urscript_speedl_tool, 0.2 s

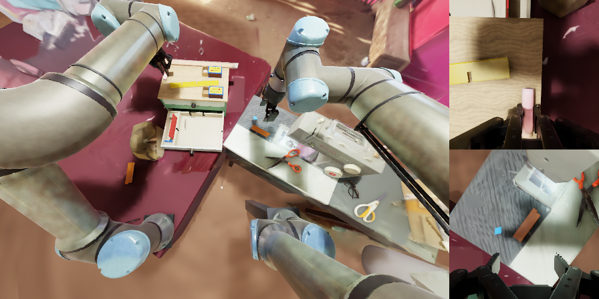R 188 493 329, 0 100 1, 6 1 -100, 79. L -299 511 578, 0 100 0, -100 0 4, 16. Camera 680, 2 95 30, 100 -2 0

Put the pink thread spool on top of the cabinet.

speedl(in_tool([0.000, 0.000, 0.000, 0.00, 0.00, 0.00]), a=5) # right
rq_move(23) # right
speedl(in_tool([0.001, -0.002, 0.004, 0.00, 0.00, 0.05]), a=5) # left
rq_move(170) # left
